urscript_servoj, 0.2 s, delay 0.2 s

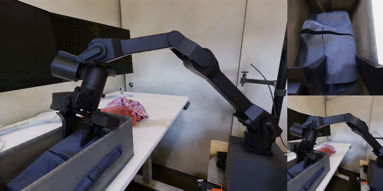R joints 29 137 130 -64 -21 -58, 440 316 100, 9 46 -88, 99 0 10, 50. Camera 144 519 288, 43 -87 -23, -90 -44 -3
servoj([0.5098, 2.3903, 2.2663, -1.1122, -0.3669, -1.0198])
rq_move(106)

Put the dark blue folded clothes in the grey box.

rq_move(209)
